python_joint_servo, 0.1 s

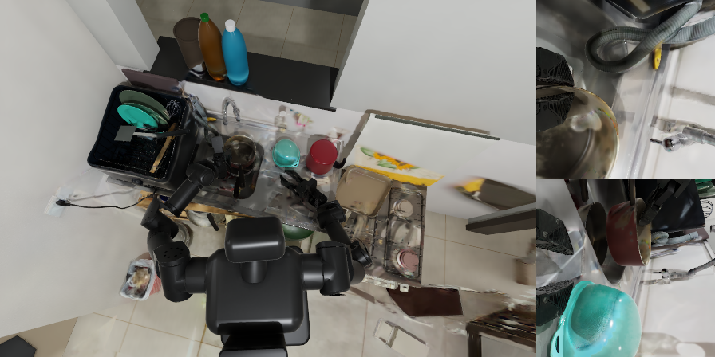R joints -2 -29 26 -75 -29 -14 28, 479 -131 142, 70 68 -23, 67 -73 -12, 33. L joints -40 33 -51 -86 82 31 51, 608 172 183, 68 4 -73, 7 -100 2, 9. Camera 20 -44 1450, 32 0 -95, -3 -100 -1
right.servo_j([-0.031, -0.512, 0.458, -1.305, -0.507, -0.250, 0.483])
right.gripper.move(0.033)
left.servo_j([-0.705, 0.583, -0.894, -1.505, 1.433, 0.538, 0.896])
left.gripper.move(0.009)

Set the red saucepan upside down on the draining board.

right.servo_j([0.032, -0.548, 0.457, -1.368, -0.425, -0.347, 0.426])
right.gripper.move(0.050)
left.servo_j([-0.616, 0.640, -0.822, -1.586, 1.490, 0.432, 0.809])
left.gripper.move(0.000)
